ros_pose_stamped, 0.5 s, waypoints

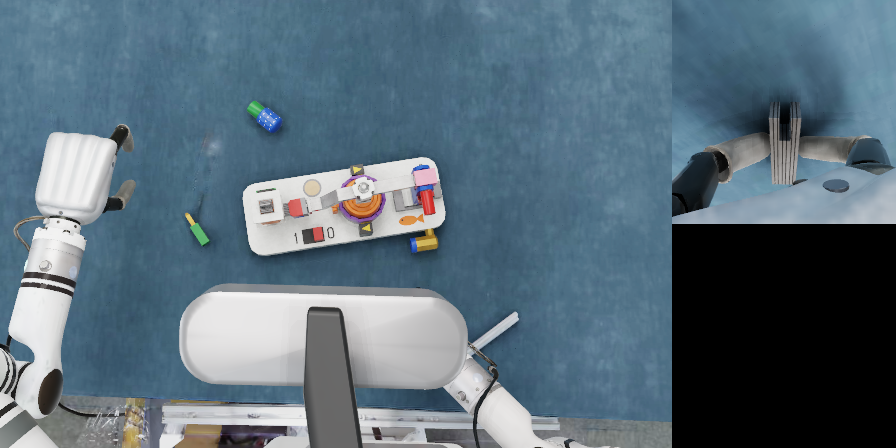R 227 -81 8, 23 -12 -96, 49 87 1, 17, tips -1 96 121, -16 112 149, -14 79 81, -30 80 71, -46 83 61. L 411 317 220, 30 -41 -86, 94 -5 35, 37, tips 0 88 128, 20 122 148, 18 80 82, 34 81 71, 54 79 71. Camera 199 41 1120, 15 0 -99, 1 -100 0
right_pose: {position: {x: 0.2271, y: -0.0811, z: 0.0078}, orientation: {x: 0.249, y: 0.959, z: -0.029, w: 0.129}}
right_gripper: {position: 0.0172}
right_thumb: {thumb_x: -0.0007, thumb_y: 0.0960, thumb_z: 0.1211}
right_index: {index_x: -0.0163, index_y: 0.1122, index_z: 0.1491}
right_middle: {middle_x: -0.0139, middle_y: 0.0792, middle_z: 0.0808}
right_ring: {ring_x: -0.0303, ring_y: 0.0797, ring_z: 0.0706}
right_little: {little_x: -0.0459, little_y: 0.0831, little_z: 0.0610}
left_pose: {position: {x: 0.4110, y: 0.3169, z: 0.2200}, orientation: {x: 0.723, y: 0.638, z: -0.024, w: 0.263}}
left_gripper: {position: 0.0372}
left_thumb: {thumb_x: 0.0005, thumb_y: 0.0878, thumb_z: 0.1276}
left_index: {index_x: 0.0202, index_y: 0.1221, index_z: 0.1482}
left_middle: {middle_x: 0.0180, middle_y: 0.0796, middle_z: 0.0815}
left_ring: {ring_x: 0.0335, ring_y: 0.0808, ring_z: 0.0706}
left_little: {little_x: 0.0543, little_y: 0.0790, little_z: 0.0708}

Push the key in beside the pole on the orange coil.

right_pose: {position: {x: 0.2264, y: -0.0812, z: 0.0109}, orientation: {x: 0.248, y: 0.960, z: -0.030, w: 0.127}}
right_gripper: {position: 0.0345}
right_thumb: {thumb_x: -0.0014, thumb_y: 0.0937, thumb_z: 0.1250}
right_index: {index_x: -0.0161, index_y: 0.1175, index_z: 0.1508}
right_little: {little_x: -0.0459, little_y: 0.0831, little_z: 0.0611}
left_pose: {position: {x: 0.4109, y: 0.3170, z: 0.2201}, orientation: {x: 0.723, y: 0.638, z: -0.024, w: 0.264}}
left_gripper: {position: 0.0424}
left_thumb: {thumb_x: 0.0004, thumb_y: 0.0880, thumb_z: 0.1274}
left_index: {index_x: 0.0202, index_y: 0.1217, index_z: 0.1481}
